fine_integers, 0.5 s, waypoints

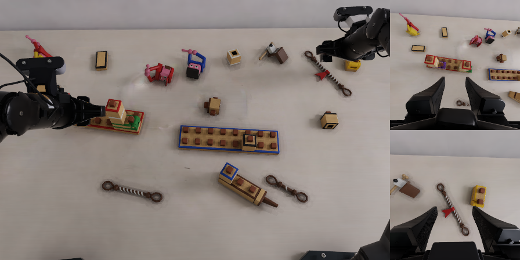R 550 -401 75, 44 -4 -90, -1 -100 5, 78. L 326 240 176, 53 -11 -84, -7 -99 8, 46. Camera -4 8 698, 47 -1 -88, -2 -100 0
55005,-40061,7465,30169,57,6919,7829,32577,24046,17554,29217,-733,8449,4611

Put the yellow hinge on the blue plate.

56445,-46996,6812,29650,-2907,7853,7904,32974,24083,18627,28949,-636,9009,4684
